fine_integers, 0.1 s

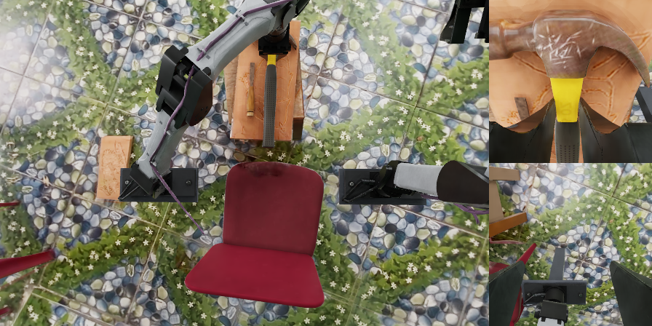R 271 -355 666, 46 0 -89, 1 -100 1, 87. L 347 -8 405, 16 2 -99, -3 -100 -3, 23. Camera 0 5 1219, 7 7 -100, 1 -100 -7
27071,-35542,66589,30449,127,7504,8700,34652,-774,40469,-31039,541,-2563,2266

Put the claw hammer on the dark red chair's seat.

27074,-35541,66594,30447,129,7508,8700,32759,-2194,44219,-31296,1884,-3041,0
